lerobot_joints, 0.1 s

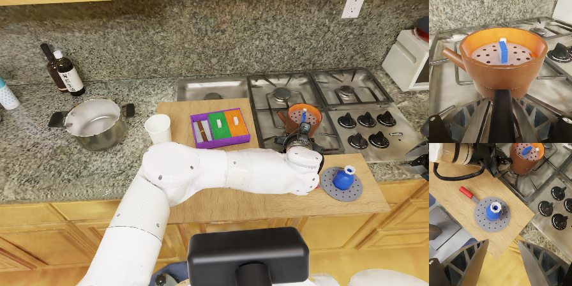R joints 136 -39 -125 -108 56 34 68, 315 -420 230, 44 18 -88, 68 -71 19, 38. L joints 4 -102 15 -73 -118 0 61, 553 -261 60, 80 -32 -51, -36 -93 0, 30. Camera -21 27 722, 65 -1 -76, -4 -100 -3
{"right_j1.pos": 135.9, "right_j2.pos": -38.7, "right_j3.pos": -124.8, "right_j4.pos": -108.4, "right_j5.pos": 56.4, "right_j6.pos": 34.3, "right_j7.pos": 67.7, "right_grip.pos": 45, "left_j1.pos": 3.8, "left_j2.pos": -102.2, "left_j3.pos": 14.7, "left_j4.pos": -73.4, "left_j5.pos": -117.7, "left_j6.pos": 0.3, "left_j7.pos": 60.6, "left_grip.pos": 35}

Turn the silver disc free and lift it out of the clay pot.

{"right_j1.pos": 135.9, "right_j2.pos": -38.7, "right_j3.pos": -124.8, "right_j4.pos": -108.4, "right_j5.pos": 56.4, "right_j6.pos": 34.3, "right_j7.pos": 67.7, "right_grip.pos": 45, "left_j1.pos": 3.9, "left_j2.pos": -102.4, "left_j3.pos": 14.7, "left_j4.pos": -73.1, "left_j5.pos": -117.7, "left_j6.pos": 0.3, "left_j7.pos": 60.6, "left_grip.pos": 0}
